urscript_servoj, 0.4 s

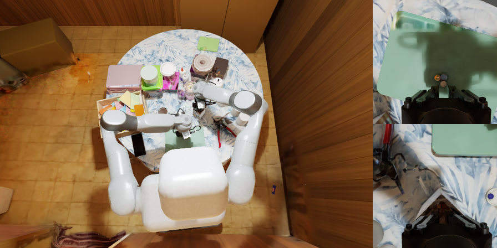R joints 38 68 -110 73 -10 38 -40, 537 -154 69, -1 -1 -100, -1 100 -1, 14. L joints -25 -76 85 -97 6 10 65, 363 -27 84, -1 0 -100, -26 96 0, 18. Camera 19 -28 1360, 32 -2 -95, -10 -99 -1
servoj([0.6688, 1.1786, -1.9120, 1.2751, -0.1739, 0.6597, -0.6986]) # right
rq_move(216) # right
servoj([-0.4380, -1.3315, 1.4901, -1.6969, 0.1005, 0.1769, 1.1378]) # left
rq_move(204) # left

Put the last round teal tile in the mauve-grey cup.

servoj([0.8016, 1.1478, -1.9057, 1.3445, -0.0832, 0.7085, -0.7804]) # right
rq_move(215) # right
servoj([-0.3916, -1.3295, 1.4781, -1.6775, 0.1419, 0.1701, 1.1458]) # left
rq_move(208) # left
